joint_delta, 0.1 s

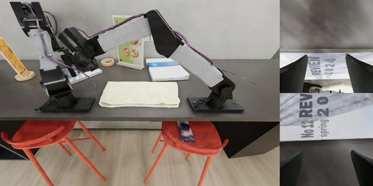R joints 80 149 128 -16 29 20, 187 319 68, 60 62 -51, 71 -71 -2, 87. L joints 33 143 132 -84 2 -16, 370 538 47, -6 -7 -100, 75 -67 0, 68. Camera -328 2 343, 77 1 -64, 1 -100 0

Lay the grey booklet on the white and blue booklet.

R507538563480512494500
